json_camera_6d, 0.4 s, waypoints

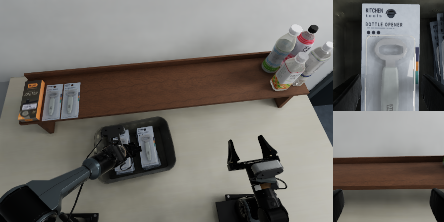R 261 102 695, -17 -88 44, 98 -13 12, 100. L -178 156 847, -8 10 99, 99 -14 9, 66. Camera 902, 2 -45 -89
{"right": {"position": [0.261, 0.102, 0.695], "rotation": [0.051, -0.454, -0.889, 0.984, -0.130, 0.123], "gripper": 0.100}, "left": {"position": [-0.178, 0.156, 0.847], "rotation": [-0.149, -0.985, 0.088, 0.986, -0.141, 0.093], "gripper": 0.066}}

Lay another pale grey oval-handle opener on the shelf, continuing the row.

{"right": {"position": [0.261, 0.102, 0.695], "rotation": [0.050, -0.454, -0.890, 0.984, -0.131, 0.122], "gripper": 0.100}, "left": {"position": [-0.178, 0.143, 0.820], "rotation": [-0.168, -0.983, 0.070, 0.983, -0.163, 0.079], "gripper": 0.039}}
